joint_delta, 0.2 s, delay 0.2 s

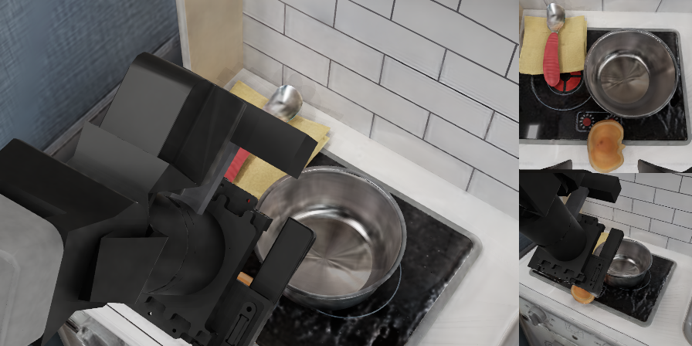R joints 5 77 43 -24 3 3, 287 19 55, 52 -1 -85, 1 -100 2, 74. Camera 102 -170 596, 46 34 -82, 60 -80 0

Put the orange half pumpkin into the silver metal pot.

R491487495521494495501
